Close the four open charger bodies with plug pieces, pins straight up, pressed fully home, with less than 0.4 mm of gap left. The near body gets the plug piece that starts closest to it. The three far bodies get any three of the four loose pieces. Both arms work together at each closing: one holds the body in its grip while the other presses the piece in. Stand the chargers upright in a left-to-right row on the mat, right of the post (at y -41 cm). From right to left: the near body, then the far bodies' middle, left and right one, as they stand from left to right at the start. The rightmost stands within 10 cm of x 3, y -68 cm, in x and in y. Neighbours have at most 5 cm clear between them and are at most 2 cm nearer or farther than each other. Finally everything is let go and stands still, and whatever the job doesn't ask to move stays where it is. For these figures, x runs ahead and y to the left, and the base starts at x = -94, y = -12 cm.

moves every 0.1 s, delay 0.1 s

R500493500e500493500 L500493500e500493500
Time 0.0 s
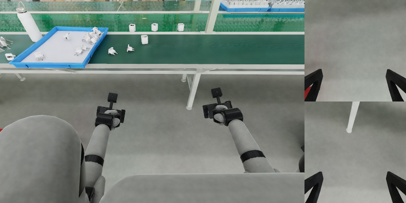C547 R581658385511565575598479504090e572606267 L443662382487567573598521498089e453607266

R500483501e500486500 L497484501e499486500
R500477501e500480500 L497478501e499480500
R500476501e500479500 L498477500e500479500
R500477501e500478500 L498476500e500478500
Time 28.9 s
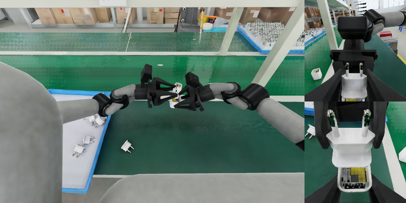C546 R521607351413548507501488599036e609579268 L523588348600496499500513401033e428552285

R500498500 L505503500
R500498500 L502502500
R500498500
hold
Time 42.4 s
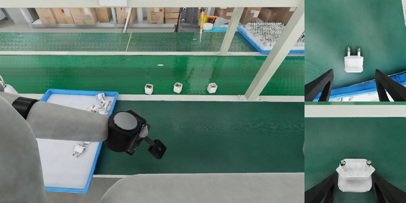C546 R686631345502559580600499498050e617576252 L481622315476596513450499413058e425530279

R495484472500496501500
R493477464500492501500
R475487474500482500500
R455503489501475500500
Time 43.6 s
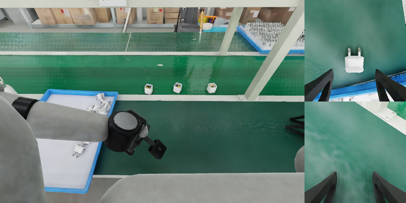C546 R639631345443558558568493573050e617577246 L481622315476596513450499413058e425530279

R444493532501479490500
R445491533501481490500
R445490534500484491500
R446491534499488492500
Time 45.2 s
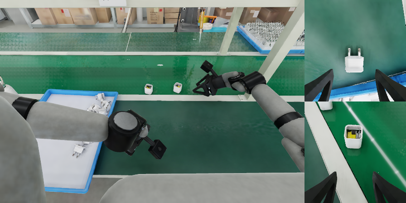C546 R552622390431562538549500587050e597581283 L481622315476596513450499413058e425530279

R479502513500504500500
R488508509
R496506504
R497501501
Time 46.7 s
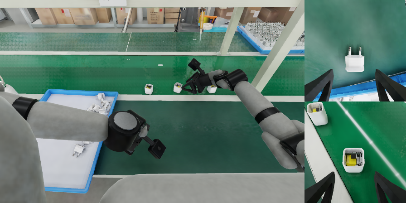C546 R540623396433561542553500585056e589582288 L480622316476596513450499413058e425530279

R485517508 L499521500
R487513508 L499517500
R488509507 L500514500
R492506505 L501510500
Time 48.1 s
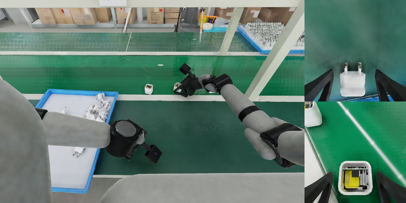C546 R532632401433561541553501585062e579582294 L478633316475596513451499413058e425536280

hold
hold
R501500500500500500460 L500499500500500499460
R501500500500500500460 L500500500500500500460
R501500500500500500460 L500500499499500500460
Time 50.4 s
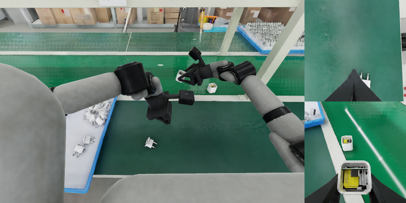C546 R531606390420549535542503591036e592582285 L514609326536593490490493401000e426553284

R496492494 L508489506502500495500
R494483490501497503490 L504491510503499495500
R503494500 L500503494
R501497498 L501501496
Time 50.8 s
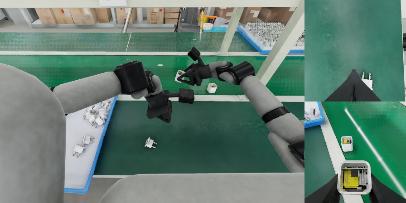C546 R530605389420549535541502591036e592582286 L515607328538592492490495401000e426553284

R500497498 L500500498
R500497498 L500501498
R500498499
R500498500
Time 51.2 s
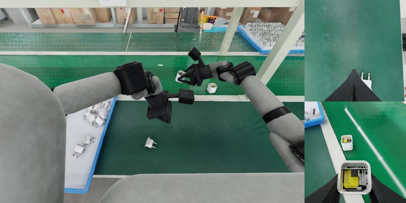C546 R531606389420549535541503591036e592582285 L515607327538592491490495401000e426553284

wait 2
L494504495501501505540
L488510490503502509540
L483512491505504516540
L482508496508505521529
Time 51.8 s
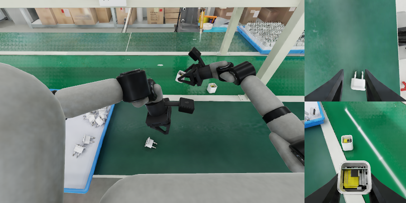C546 R531605389420549535542504591036e593582285 L512612322530595489487493401036e427551285

L485506497508506523516e523465523
L487506498509506523506e530466525
L488507502509506523500
L491509504509507522500
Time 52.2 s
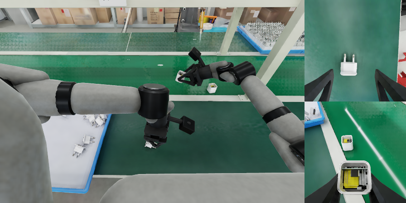C546 R531605389420549535542504591036e593582285 L505618317497600495480495402058e434540292

L496509506507504512500
L500508505504501503500
L499503506
L499501504
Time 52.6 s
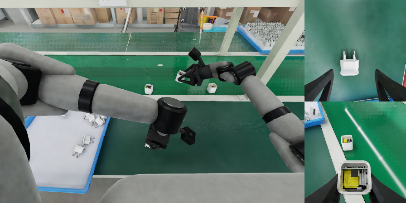C546 R531605389420549535542504591036e593582285 L503623317482598502474497403058e443537297

L500497505
L500497505
L500498504
L499498505
L499498503
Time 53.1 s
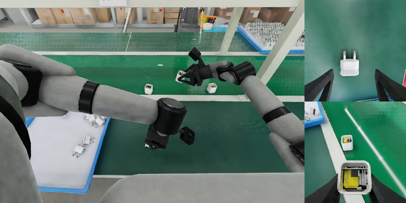C546 R531605389420549535542504591035e593582285 L503623318482598502475498403058e443538297

L500498502
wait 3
L499505503
L498511505500501500500
L498517504
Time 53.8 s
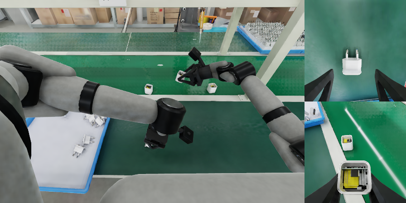C546 R531605389420549535542504591036e593582285 L502624319481598503476499403058e443538297

L499519502500502500500
L499517500
L501514497
L501510497
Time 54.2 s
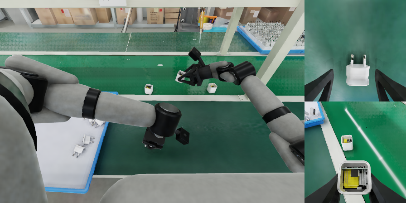C546 R531605389420549535542504591036e593582285 L500630322480598505477500403058e443542297

L501508497
L502505496
L502503496
L502501497
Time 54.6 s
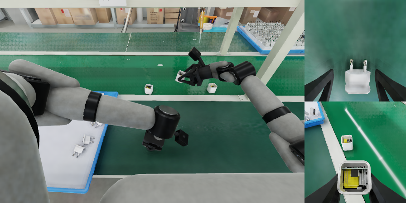C546 R531605389420549535542504591035e593582285 L500632322480598505476500403058e443544297

L502501497
L502501497
L501501497
L501500498
hold
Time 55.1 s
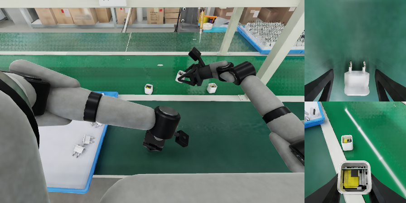C546 R531605389420549535542504591035e593582285 L500633321481598504476499403058e443544297

hold
L500500499500500500460
L500500499500500500460
L500500500500500500460
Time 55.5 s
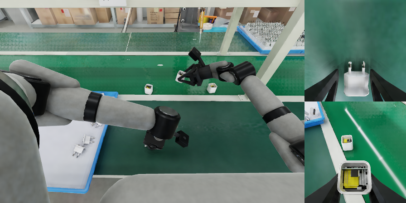C546 R531605389420549535542504591035e593582285 L500633321481598504475499403038e443544297

L500499500500500500468
L500499500500500500468
L500499500500500500468
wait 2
L505492499498500497490
L510485497496500494490
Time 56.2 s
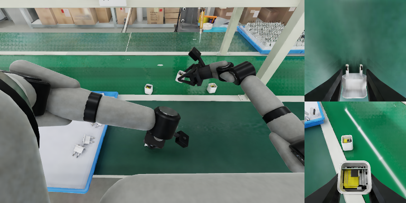C546 R531605389420549535542504591035e593582285 L500633321481598504475499403033e442544297

L523479496492499487490
L529479494488497482490
L532482493488495479490
L532485490488493478490
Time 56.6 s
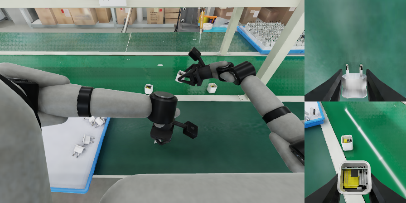C546 R531605389420549535542504591035e593582285 L511625321502600494476495403033e439546295

L534485492490491478490
L534484495493491478490
R500492496501498500490 L533483497494492477490
R500484491 L532483499494493476490
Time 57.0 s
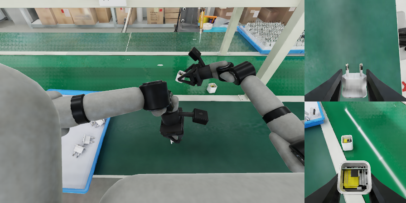C546 R531605389420549534541504591035e593582285 L525618319534593485484490402033e434558290

R499480477502494501490 L528481503494495476490
R498481465504490502490 L526479503495497475490e495520485
R498491452505487503490 L520477509496498475490e493514485
R497500444505485503490 L514476514497498476490
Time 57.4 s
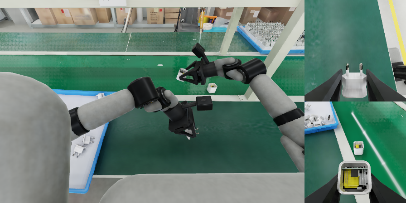C546 R530597379415545529532500595035e598582280 L538609320566573482486488402033e433570283

R494508441506484498490 L504478520498498476490
R492511442507484494490 L499479518498500476490
R489515454506486493490 L491483519499500477490
R488520466505488493490 L488484519500500477490
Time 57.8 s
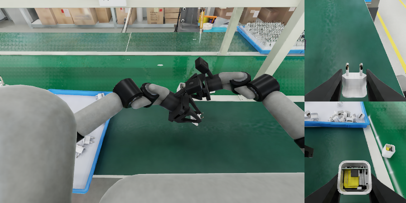C546 R527598359411544515513493599035e606583268 L541600328585549483484493401033e431576277

R485517483504492495490 L484487520502499477490e499514484
R482510494502494498490 L481487521503497477490e502515485
R489504500501497499490 L477486525505493478490
R493501498 L474485531508490478490
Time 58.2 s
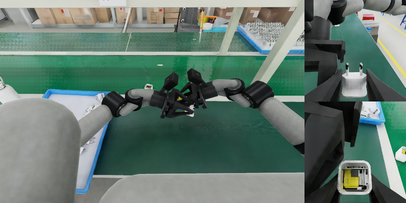C546 R522603351413549508502486599035e607583266 L534595335598515485484502401033e431584269

R497503495 L474489533507489483490
R497505493499497500490 L473492536505487489490
R497505491498497500490e503495500 L481494534504490495490
R495504491498497500490e504494500 L493497524503495498490
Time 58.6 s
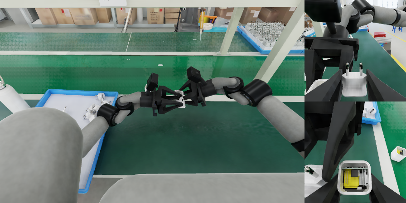C546 R523603354414550511503484599035e606583268 L527593342600495494495511401033e435591265

R494505488497496501490 L494496520502495499490
R492503486497495502490 L493494518502495501490
R491503485497495502490 L492493517502495501490
R491503485497495502490 L492494517502495501490
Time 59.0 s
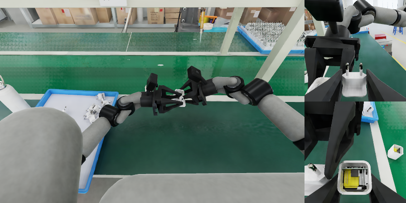C546 R524603355415551512504483599035e607582268 L527594343600493494495511401033e437592265

R491503485497495502490 L492494517502495501490
R491503485497495502490 L492494517502495501490
R491503485497495502490 L492494517502494501490
R491503484497495502490 L492494517502494501490
R491503485497495502490 L492494517502494501490
R491503485497495502490 L492494517502494501490
R491503485497495501490 L492493517502494500490
R491503484497495502490 L492493517502494500490
R491503485497495502490 L492493517502494501490
R491503485497495502490 L491496511501495501490
R491503485497495501490 L491498505500495501490
R491503485497495501490 L492501497499496501490
R492502486497495501490 L492503491498497501490
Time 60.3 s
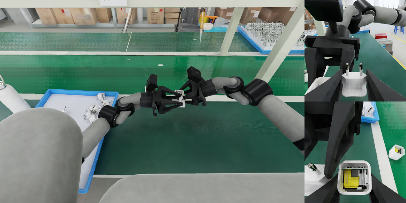C546 R523604354414550511503484599035e607582268 L527594342600494495496511401033e436592264

R494500490498497501490 L493504487498498501490
R497499496 L493503486498498501490
L492499488
R502499502 L490495492500500502490
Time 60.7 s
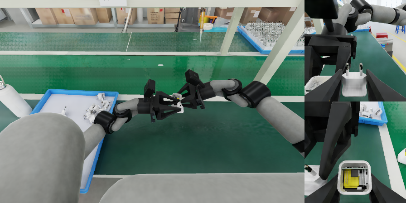C546 R521605351413550506500487599035e607582267 L525596337600495497498509400033e432590259

R501499502 L488489499502499504490
R501499502 L488485502502498505490
R501499502 L491483506502498505490
L493484510502498505490
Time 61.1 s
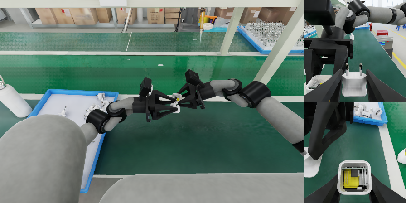C546 R521605351413550506500487599035e607582267 L521592336600499499499510401033e427586258

L497485517503498506490
L500488520503499506490
L500492515502499504490
L502496512
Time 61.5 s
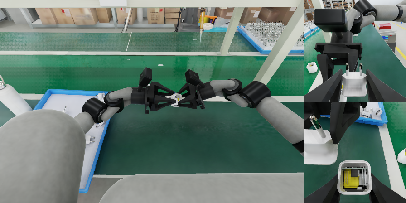C546 R521605351413550506500487599035e607582267 L520588341600506501500514401033e426583261

L503499510
L504501510
L503498509
L502498505
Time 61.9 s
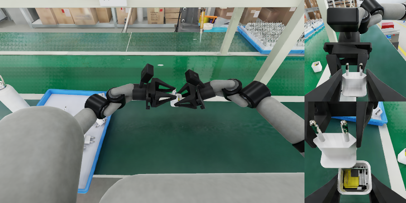C546 R521605351413550506500487599035e607582267 L521588345600506502502514401033e428584264

L503500503
L504502504
L505502505
L504501504
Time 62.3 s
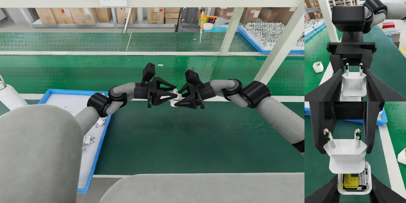C546 R521605351413550506500487599035e607582267 L522588347600506502502514401033e429585266

L502499502
hold
hold
hold
hold
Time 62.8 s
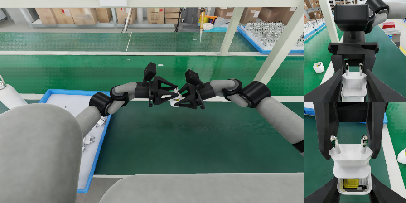C546 R521605351413550506500487599035e607582267 L523589348600506502501514401033e430585267

hold
hold
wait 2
L502501501
L505503503
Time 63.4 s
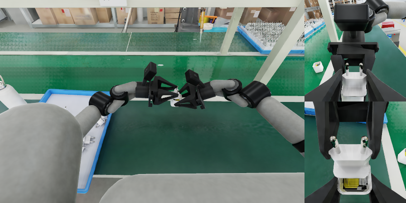C546 R521605351413550506500487599035e607582267 L523589348600507502501514401033e430585267

L506503503
L506502502
L506502502
L504501501
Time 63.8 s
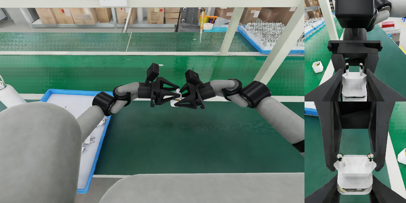C546 R521605351413550506500487599035e607582267 L525590349600507502501513401033e432586268

hold
L499498501
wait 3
L499500499
L498501498501500499490
L499503498
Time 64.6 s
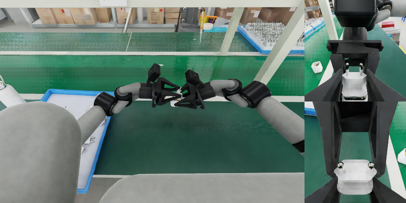C546 R521605351413550506500487599035e607582267 L526591349600507501501513401033e433587268

L500503498
L500505499
L499504499
L499502499
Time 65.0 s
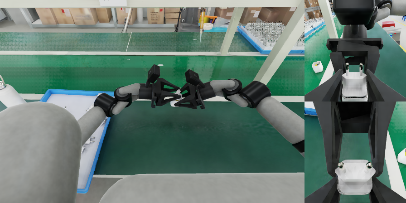C546 R521605351413550506500487599035e607582267 L525592349600507502501514401033e433587268

hold
hold
hold
hold
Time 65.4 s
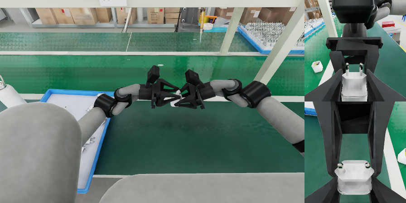C546 R521605351413550506500487599035e607582267 L525592349600507502501514401033e433587268

hold
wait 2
L501500501
L502499502
L502499503
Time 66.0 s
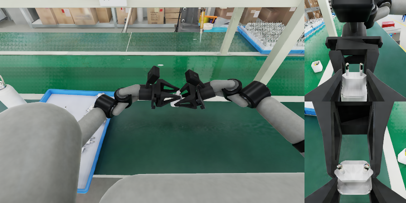C546 R521605351413550506500487599035e607582267 L525593349600506501501514401033e433587268

L502499503
L503499503
L503499503
L501501501
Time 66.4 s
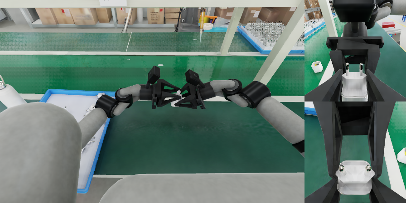C546 R522605351414550507500487599035e607582267 L526593350600506502501514401033e434588268

L499501499
hold
hold
L500498500
L500498500
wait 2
L501498500500500500527
L500499500500500500527
L500499500500500500523
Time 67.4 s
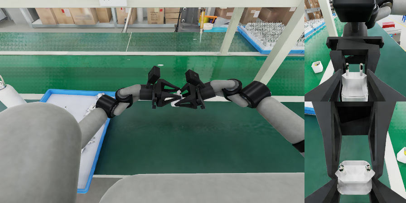C546 R522605351414550507500487599035e607582267 L526593350600506502501514401044e434588268

L500498500500500500506
R507501500 L491497500
R514502500 L482498500
R527504501499504500490 L472496501508494504500
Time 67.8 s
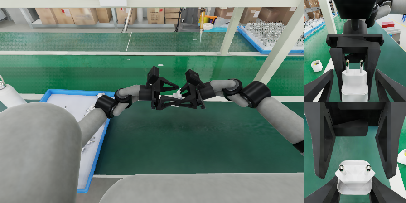C546 R522604351413549506499486599035e608581266 L524593350600506501501514401058e433587267

R535506501499507499490 L468495500515488508500
R545509499498512498490e520484476 L469498498518485510500
R550507498497515499490e522481471 L470502497519485511500
R553509497496516498490 L471503495520487513500
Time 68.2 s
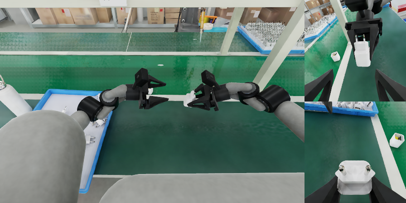C546 R537605351414549516512488599035e613578259 L512591350597515520513535407058e424582259

R550511496496515498490 L471503493520488514500
R548511494496514499490 L471503491520490514500
R550512495496516499490 L472505489520492515500
R553512495495517499490 L474507489518494515500
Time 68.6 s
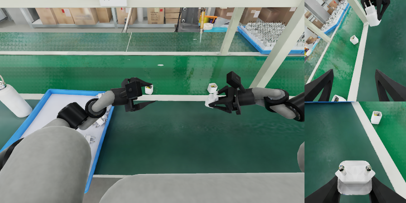C546 R558606352420551533533490594035e618575248 L500591348587524542518565426058e416575249

R555512494494518500490 L477507488516496514500e486474483
R558510496495519500490 L478507487515498514500e491482481
R560510497496519500490 L479508486515500515500
R560510496496519501490 L477510484515501516500
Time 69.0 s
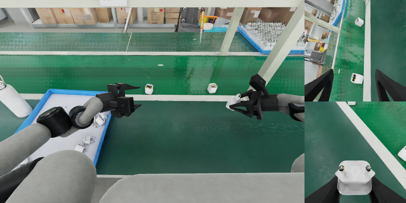C546 R580609351432554549554493584035e616578237 L489592345578531554504584446058e412568241

R560509496496519501490 L474510484516502518500
R560508496497520501490 L471509484516504519500
R560507496497520501490 L470509484515505520500e515518473
R562507496497520500490 L467509486513506521500e515517479
